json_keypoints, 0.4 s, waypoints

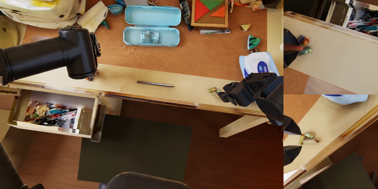R 449 -240 63, 22 30 -93, -80 61 0, 21. L 479 241 24, 0 0 -100, 96 28 -1, 10. Camera 147 14 950, 28 4 -96, 13 -99 0
{"right": {"points": [421.7, -276.3, 174.1, 464.9, -252.6, 62.8, 432.3, -227.8, 62.9]}, "left": {"points": [479.1, 241.4, 144.4, 492.8, 245.2, 24.3, 464.3, 236.9, 24.5]}}

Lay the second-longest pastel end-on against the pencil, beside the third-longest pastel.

{"right": {"points": [421.7, -276.2, 174.3, 464.3, -252.1, 63.0, 432.8, -228.1, 63.2]}, "left": {"points": [479.9, 241.7, 152.8, 491.2, 244.4, 32.8, 467.6, 237.4, 32.9]}}
